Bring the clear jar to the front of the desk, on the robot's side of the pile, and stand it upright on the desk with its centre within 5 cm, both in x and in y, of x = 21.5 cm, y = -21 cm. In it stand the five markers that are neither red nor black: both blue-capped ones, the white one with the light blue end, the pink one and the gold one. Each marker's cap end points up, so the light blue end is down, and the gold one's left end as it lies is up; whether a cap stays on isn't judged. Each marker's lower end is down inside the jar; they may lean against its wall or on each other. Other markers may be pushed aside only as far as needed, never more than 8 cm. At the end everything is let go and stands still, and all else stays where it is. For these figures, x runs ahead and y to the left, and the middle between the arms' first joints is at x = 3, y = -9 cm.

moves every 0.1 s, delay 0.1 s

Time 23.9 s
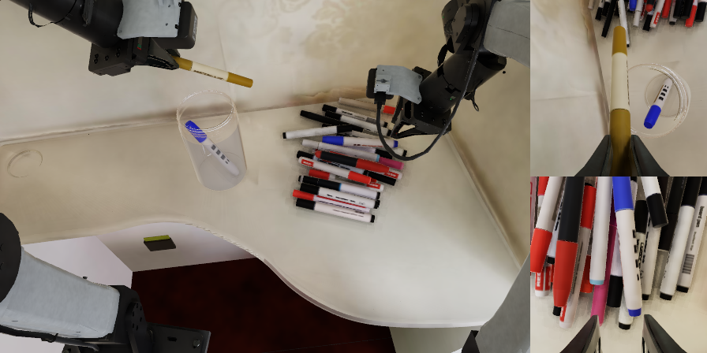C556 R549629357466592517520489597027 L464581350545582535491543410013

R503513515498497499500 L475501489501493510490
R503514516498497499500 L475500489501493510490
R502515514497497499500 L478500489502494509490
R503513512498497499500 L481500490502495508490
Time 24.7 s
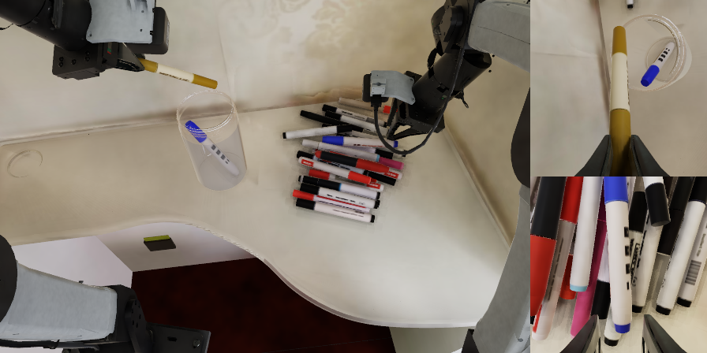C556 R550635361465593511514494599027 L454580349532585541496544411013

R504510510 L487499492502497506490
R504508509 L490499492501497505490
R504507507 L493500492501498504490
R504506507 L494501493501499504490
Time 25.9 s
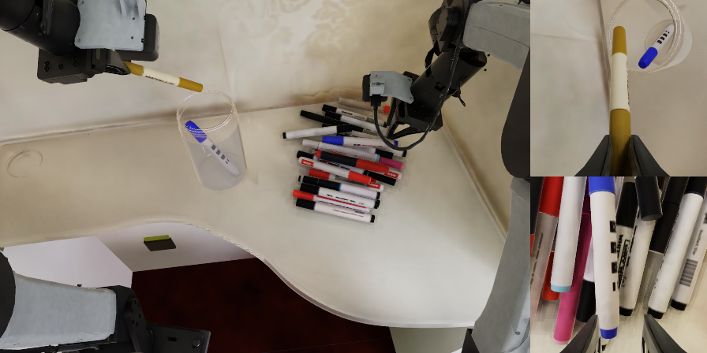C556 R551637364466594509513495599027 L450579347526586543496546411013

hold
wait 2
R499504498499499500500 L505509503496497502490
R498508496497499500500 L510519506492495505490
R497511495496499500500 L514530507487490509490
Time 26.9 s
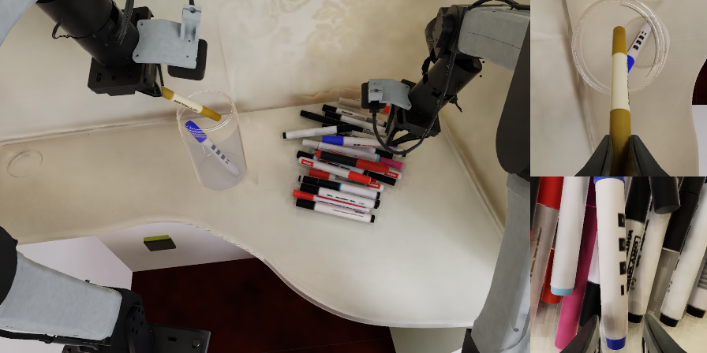C556 R551642362466594505513500599027 L459594348510596525497526403013

R495507497 L511520518494485512490
R495506497498499501500 L516515519497485515490
R496505497 L517525519496486514490
R496504498 L512534517494486512490
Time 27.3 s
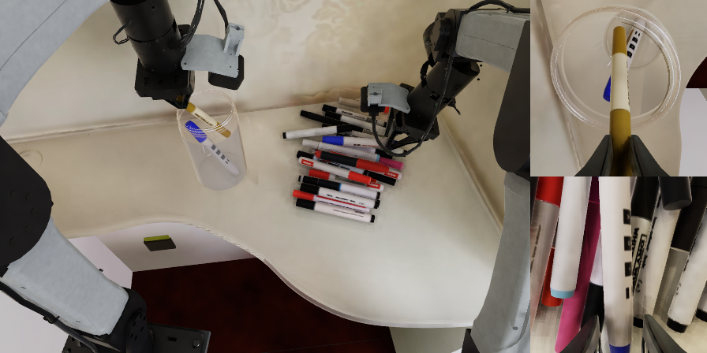C556 R551644362466594503513502599027 L465601351497599517502517401013

R495502499 L504525513497488509490
R495500499 L502522512498490506490
R495500499 L502523512499491504490
R495500499 L502524512499492504490
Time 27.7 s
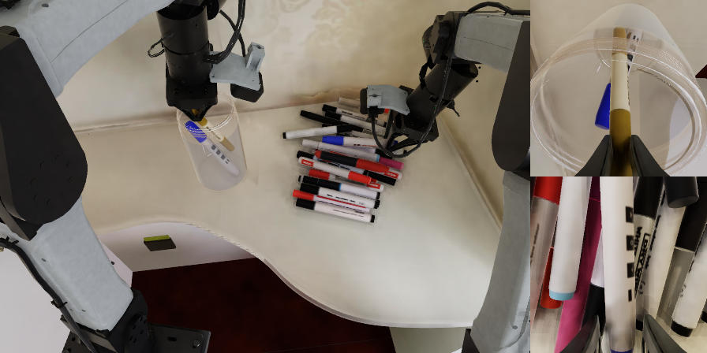C556 R551644362466594502513502599027 L467610353487599509511511401013

R496500499 L502523509498494504490
R496500499500499500472 L501516506499496503514
R496500499500499500473 L501510505500497502509
R497500499500499500484 L501507505500498502507
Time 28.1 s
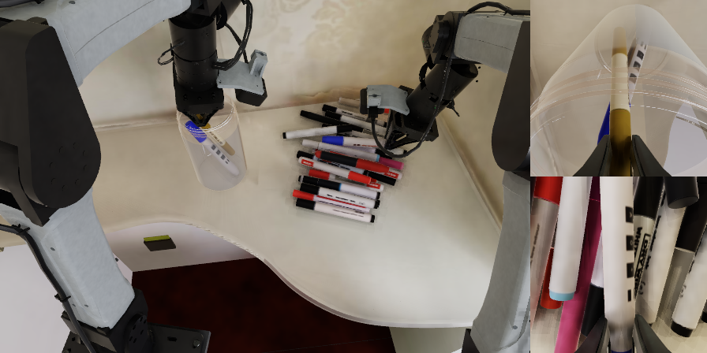C556 R550644362466594502512502599016 L467615354485599507515509401018

R498500499500499500484 L501507505
R499500499500500500484 L501507505
L502506505
L502505504
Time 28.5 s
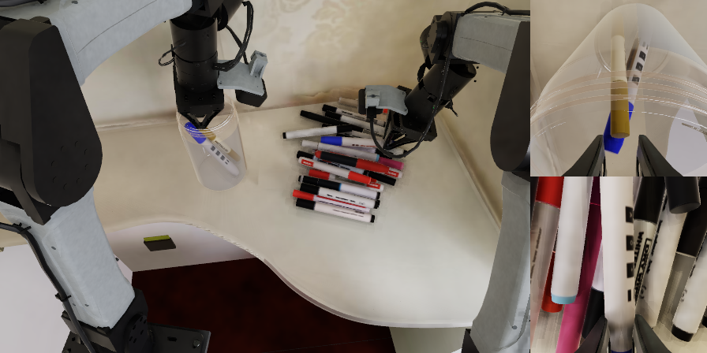C556 R550644362466594502512502599017 L467615354484599506515509402022

R500496500501500500490 L502491503
R500492501502500500490 L502477502
R500485503504500500490 L509466504502503495500
R500478504506500500490 L515461505504506489500
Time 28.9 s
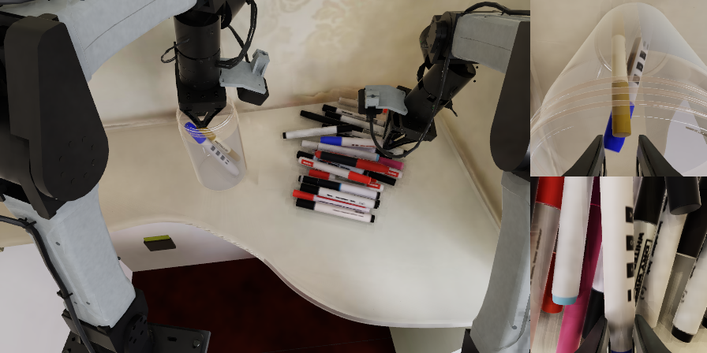C556 R550644362466594502512502599017 L467613355483598506516508402022

R500472505508500500490 L522465504503511484522
R500465507510500500490 L526468501502514480522
R500458504509500500490 L530472500503517477511
R499455501508500500490 L532474498503518476500
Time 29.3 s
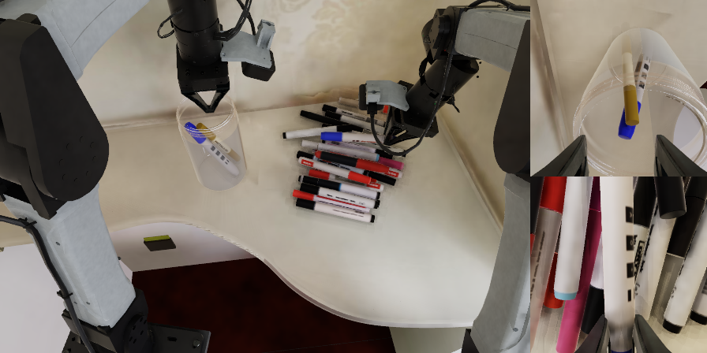C556 R550641362466594505512499599017 L473605357495599509509510401043

R499451498508500500490 L532475497503518475500
R499446499509501500490 L534472499506518474500
R499445495512504501490 L535472499507518473500
R499447491515506503490 L535472497507518473500
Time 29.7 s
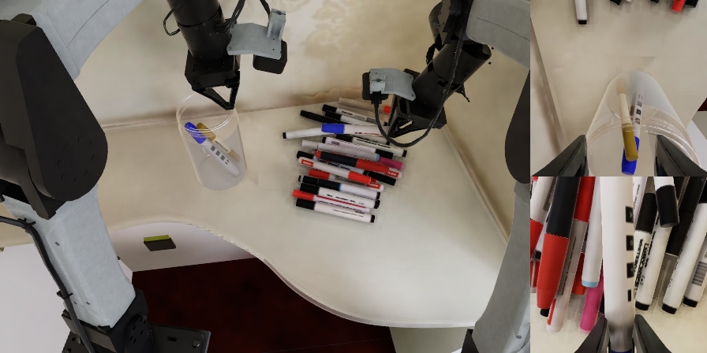C556 R549629360466594508512496599017 L483603357519598508495509401043

R499452482514509504490 L534474495506518473500
R499458478512510505490 L533477493505518473500
R499462477511511505490 L533480491504519473500
R500463477511512506490 L533480491504519473500
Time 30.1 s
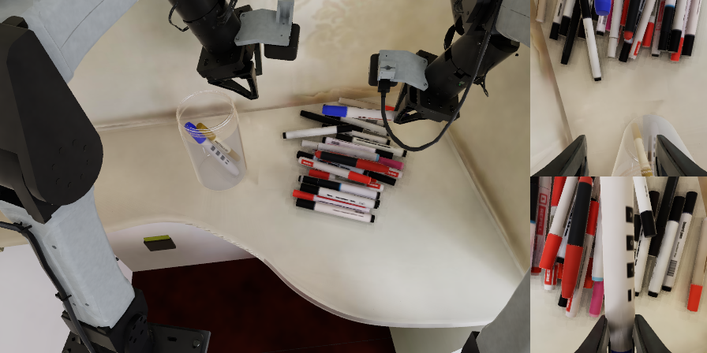C556 R548617354465591524517481597017 L493600358542590507483516403043

R500463476511512506490 L533479491505519473500
R501463476511512506490 L532479491505518473500
R502464477511512506490 L532480490504518474500
R502466478511512506490 L531481490503518474500
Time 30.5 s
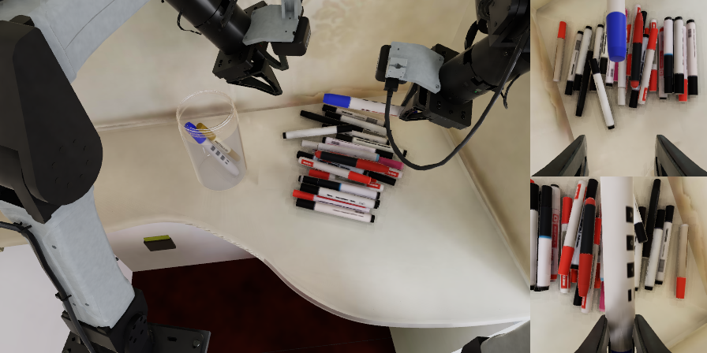C556 R547607348465586536525472593017 L502597357560580503473523407043

R503476485508510506490 L523484491502514480500
R501484491505508505490 L524489491501514481500
R499491496502507504490 L525493492501513482500
R499494497501506503490 L522495492500512484500
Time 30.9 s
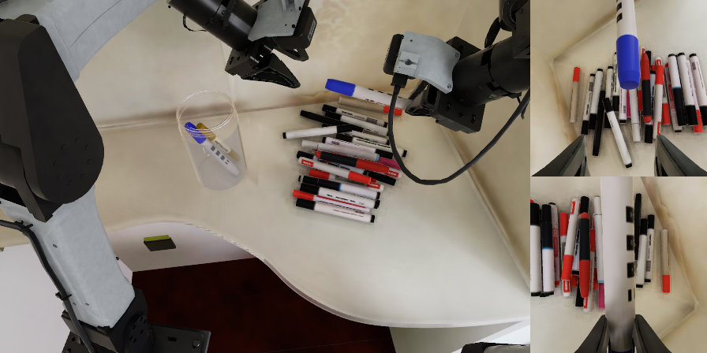C556 R546601344464582545532465588017 L510594357574567498468534412043

R499493498501505502490 L519498489499509489500
R498493498502503501490 L518498489499506492500
R498494498502503501490 L516499490499505494500
R499493499502503501490 L513499490498503495500
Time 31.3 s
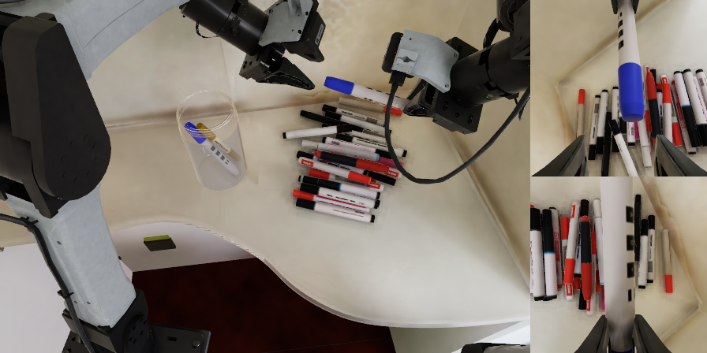C556 R545600344464582545534466588017 L514594356578562494465536414043

R500493499502503500490 L511498491497502496500
R500493499502503500490 L510499491497502496500
R500493500502503500490 L510498492498502496500
R501493500502503500490 L508498492498501497500
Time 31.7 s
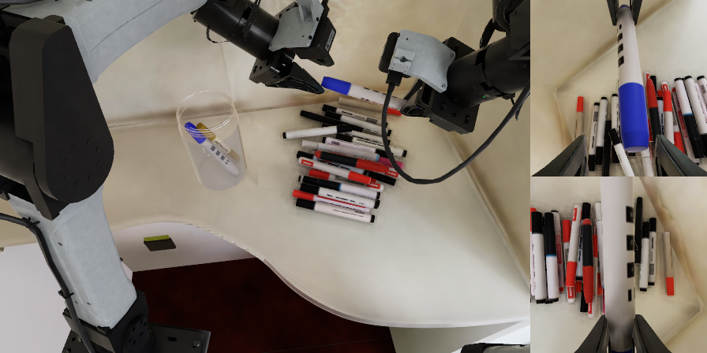C556 R544600344463581545534467588017 L517596355579561493464537414043

R502493500503503500490 L505497493497501497500
R502493500503504500490 L503495494498501497500
R502493500503504500490 L501494495499501497500
R503494499502503500490 L501494495499501497500
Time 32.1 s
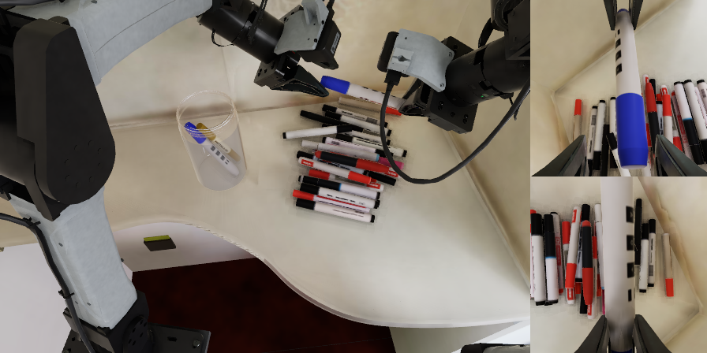C556 R544600344464581546534466588017 L519596354579561493464536414043

R503495498 L501495495499502497500
R502498499 L502494495499502497500
R502500499 L501494496500501497500
R502501499 L501495497
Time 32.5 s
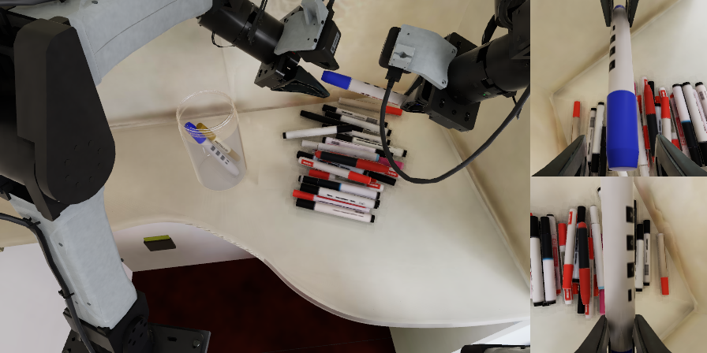C556 R544599344464580548536465586017 L519596354580560491464535413043

L500496498
L500494499
L500494499
L500495500
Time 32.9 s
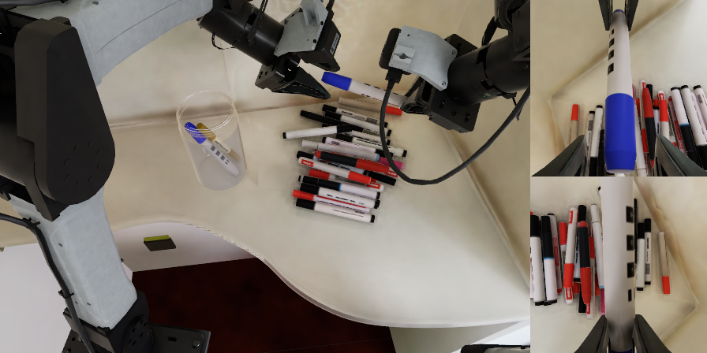C556 R544599344465581547536465586017 L519596353580559491464535413043

L499497500
hold
hold
hold
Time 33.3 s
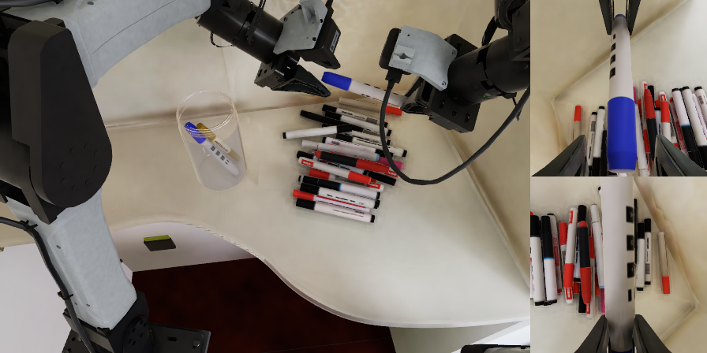C556 R544599343465581547536465586017 L519595353580559491464536414043

L500500500500500500460
L500500500500500500460
L500501500500500500480
L500500501500500500484
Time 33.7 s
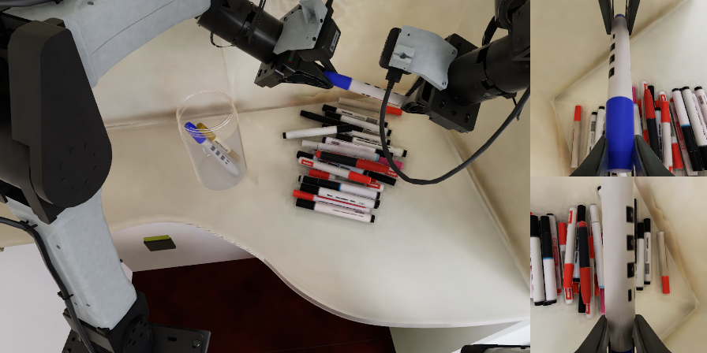C556 R544599344465580548536465586017 L519595353580559491464536414017

L500500500500500500484
L500500500500500500484
R499500500500500500516
R499500500500500500516
R500500500500500500513
hold
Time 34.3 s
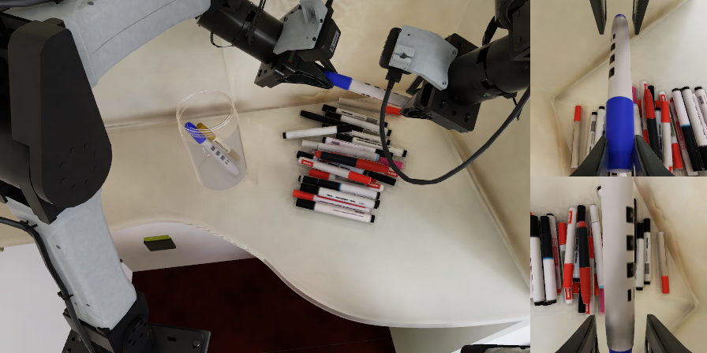C556 R544599344465580548536465586031 L519595353580559491464536414017

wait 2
R504499498 L486498505
R508497496 L473495509
R509500496499500500500 L463490507503497503490
R509504498498500499500 L459484508508495505490
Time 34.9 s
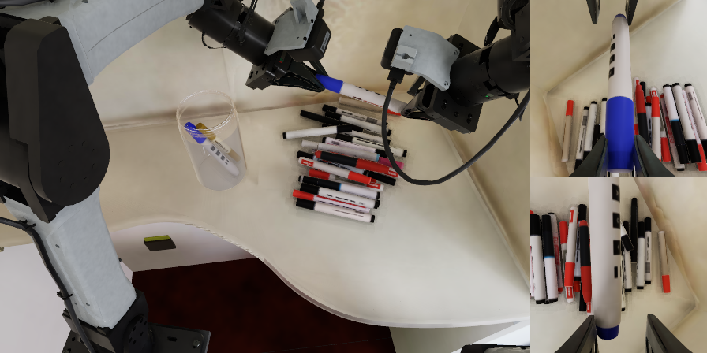C556 R545598343465581548537465586031 L514596353579560490465531412016

R506507499497499500500 L461482503509494507490
R502517503495499500500 L458482499510492510490
R499528508492499500500 L456486498509490512490
R496536511490499500500 L455492497507489513490
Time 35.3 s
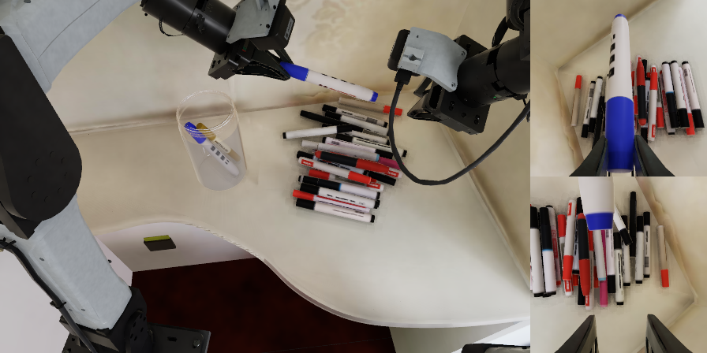C556 R547600343466582546536466587031 L500588353576565502472536411016

R495541512489499499490 L454496496506488515490
R494539512489499499490 L453498496505487515490
R494538511489500499494 L453498496504487515490
R494538512490500498500 L452497496504487515490
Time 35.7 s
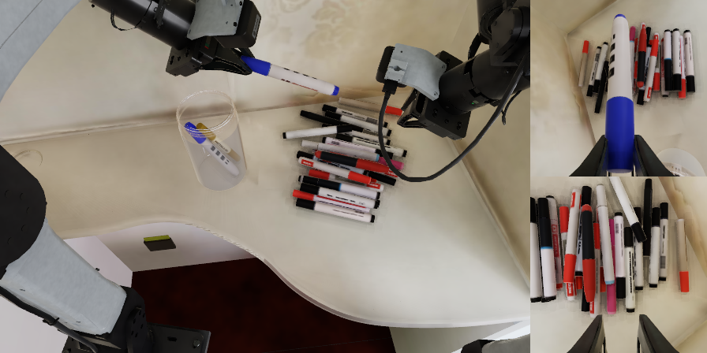C556 R546610347465585538535474590022 L488585351568572515478539410016

R494536514491501498500 L452497496504487516490
R494535514491501498500 L453497496504488516490
R495535515490501498500 L452497496504488516490
R495532517491501498500 L452496497504488516490
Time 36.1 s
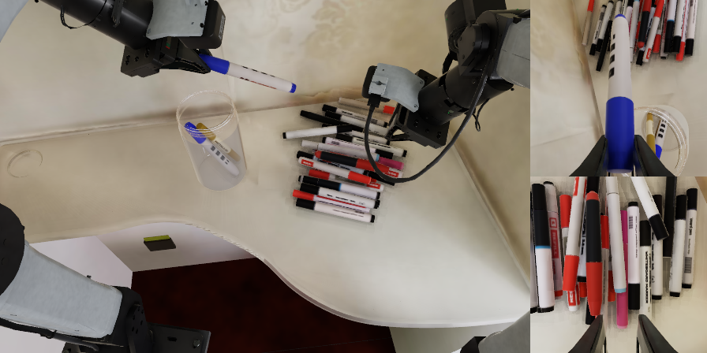C556 R544624349465590527534485593021 L473581349554579528487541410016

R495527519493501498500 L455496497504489515490
R496518516496501499500 L465497499504492512490
R497515515497501499500 L470498499503493511490
R497513515497501499500 L473500498502494510490
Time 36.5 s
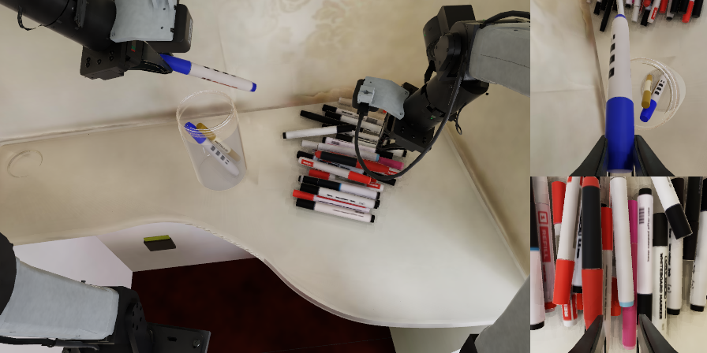C556 R543631352466592521534491594021 L462579348542583537493544410016

R496515515497501499500 L474501498501494510490
R496514512497501499500 L476502498501495509490
R497512511 L479503498500496508490
R497510512498501499500 L481504498499496507490
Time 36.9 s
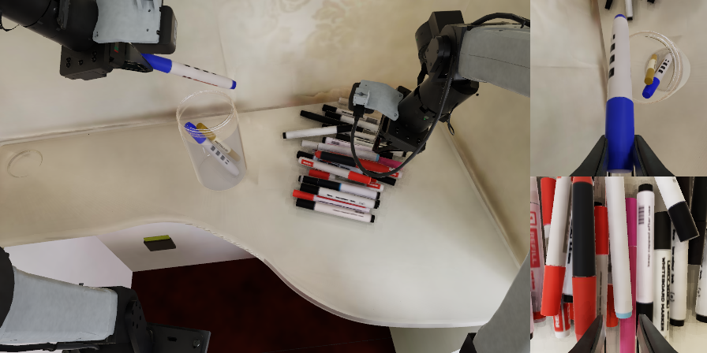C556 R542635353466592518534494594021 L457578347536584541495546411016

R497509512 L483505497499497507490
R497510511 L484505497499497506490
R497510510498501498500 L484505497499497506490
R498509510 L485505498498497506490
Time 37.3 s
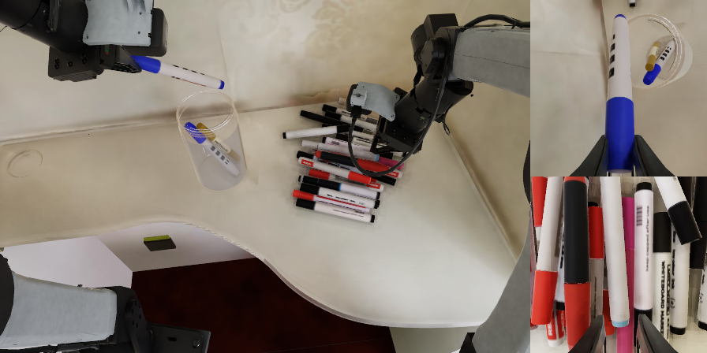C556 R542637355466593517534495594021 L454578347532584544496547412016

R498507509 L488506499498498505490
R499505507 L491506499498499504490
R499504507 L492506499498499504490
R499503508 L493505499498499504490
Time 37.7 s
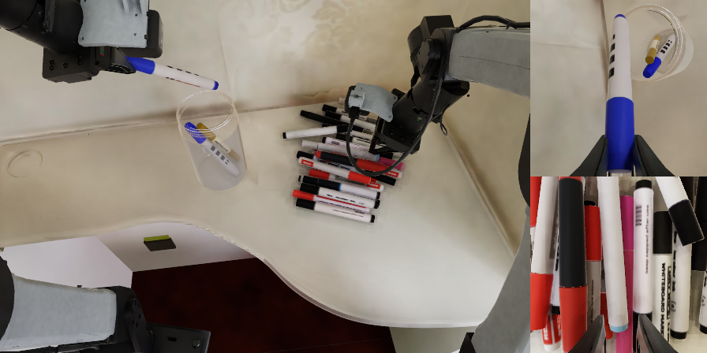C556 R542638355467593516534495594021 L452578347530585544497547412016

R499503505 L493505499498499504490
R499502502 L494504499498500503490
R500501501 L496503500
L498502501
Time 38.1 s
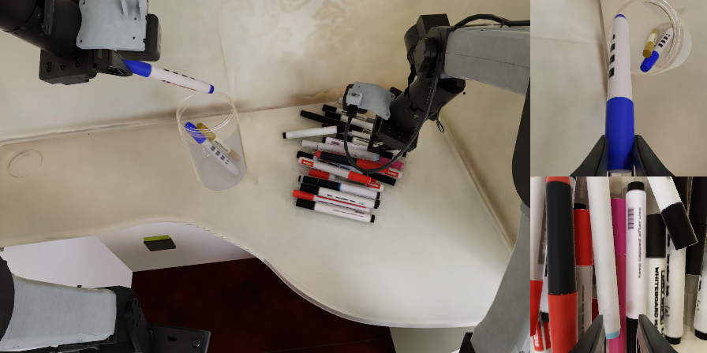C556 R541639357468593516534495594021 L451579346527586544496546411016

L500502502
L500502502
hold
hold
